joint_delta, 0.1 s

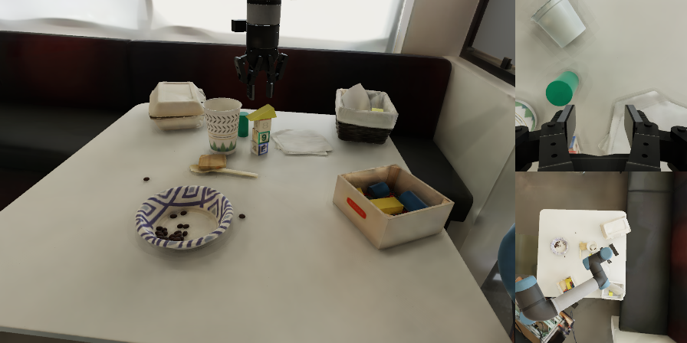R joints -214 -58 86 -118 -90 -4, 631 -269 116, 0 0 -100, -51 -86 0, 41. Camera 226 386 355, 45 -72 -52, -84 -54 3

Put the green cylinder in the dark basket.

R537521475503500592501
